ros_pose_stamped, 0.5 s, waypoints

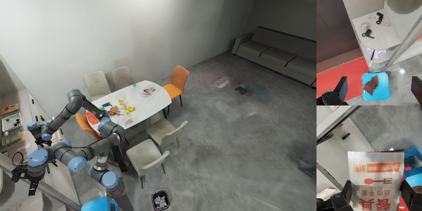R 625 -266 83, 3 13 -99, -96 28 0, 70. L 362 343 521, 50 1 -87, -2 -100 -2, 88. Camera -242 836 1470, -21 -68 -70, -96 29 0
right_pose: {position: {x: 0.6253, y: -0.2658, z: 0.0832}, orientation: {x: -0.600, y: 0.797, z: 0.042, w: 0.053}}
right_gripper: {position: 0.0703}
left_pose: {position: {x: 0.3622, y: 0.3432, z: 0.5214}, orientation: {x: -0.966, y: 0.011, z: -0.256, w: 0.008}}
left_gripper: {position: 0.0876}

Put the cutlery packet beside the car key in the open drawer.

right_pose: {position: {x: 0.7025, y: -0.4568, z: 0.0606}, orientation: {x: -0.794, y: 0.604, z: 0.054, w: 0.040}}
right_gripper: {position: 0.0426}
left_pose: {position: {x: 0.3621, y: 0.3433, z: 0.5214}, orientation: {x: -0.966, y: 0.011, z: -0.256, w: 0.008}}
